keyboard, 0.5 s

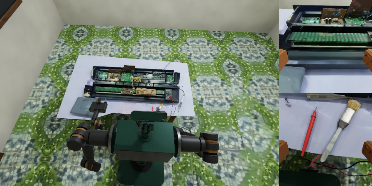R 177 1326 539, -2 81 58, 100 0 3, 72. L -360 1260 639, 7 34 94, 100 -2 -7, 72. Camera 1418, 0 87 49, 100 -1 0

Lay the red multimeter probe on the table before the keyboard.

R> a23 f41 w28 i2 e9
